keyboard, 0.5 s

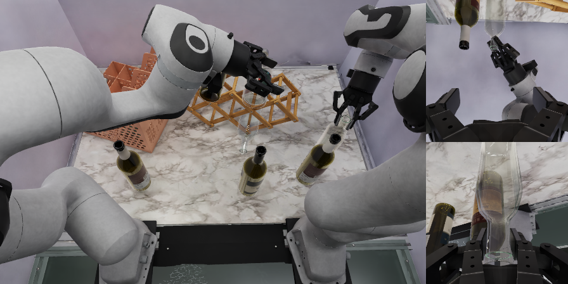R 418 703 476, -28 75 -60, 90 -1 -44, 28. L 162 503 475, 87 49 3, -6 3 100, 85. Camera 935, 1 87 50, 100 -1 0

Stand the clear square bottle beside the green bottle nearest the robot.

R> z24 L> a5 f3 w1 i4 e4
